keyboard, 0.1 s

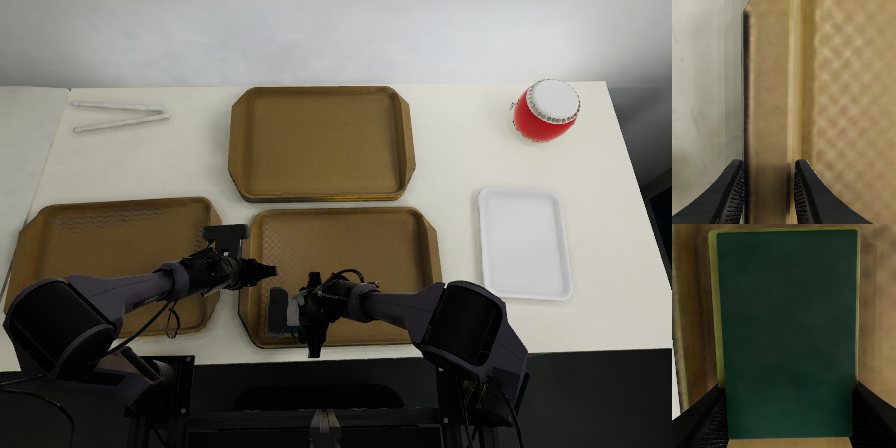R -40 920 143, -25 97 -1, -1 1 100, 56. L -171 904 238, 9 96 26, 99 -10 4, 27. Camera 942, 2 93 36, 100 -2 0

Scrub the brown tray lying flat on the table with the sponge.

R> d5 f1 x41 L> x27
